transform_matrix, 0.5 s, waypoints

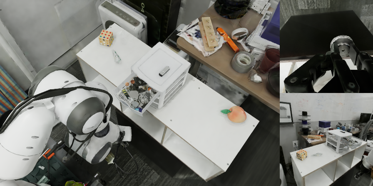R 422 -14 131, 22 0 -97, 6 100 1, 25. Camera 215 -326 1333, 35 31 -89, 67 -75 0
matrix: -0.973 0.060 0.225 0.422 0.062 0.998 0.000 -0.014 -0.224 0.014 -0.974 0.131; gripper: 0.025

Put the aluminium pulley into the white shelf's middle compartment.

matrix: -0.956 0.030 0.292 0.490 0.029 1.000 -0.006 -0.013 -0.292 0.003 -0.956 0.056; gripper: 0.000
